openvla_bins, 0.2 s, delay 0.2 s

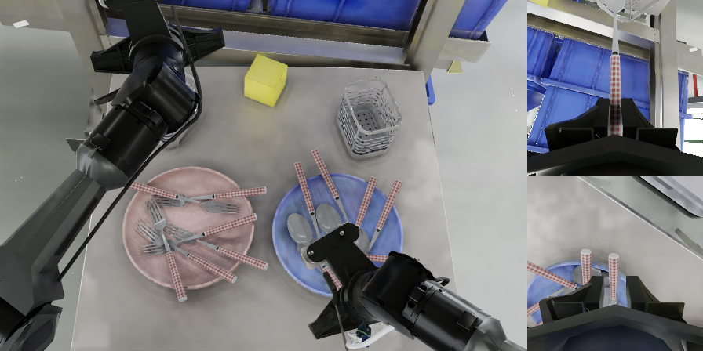R 127 175 772, -4 26 96, -85 49 -17, 23. L -142 -193 746, -16 -52 84, -98 20 -6, 10. Camera 860, 3 -44 -90

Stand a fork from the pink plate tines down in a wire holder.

128 128 128 128 128 128 67 127 126 130 128 122 132 0
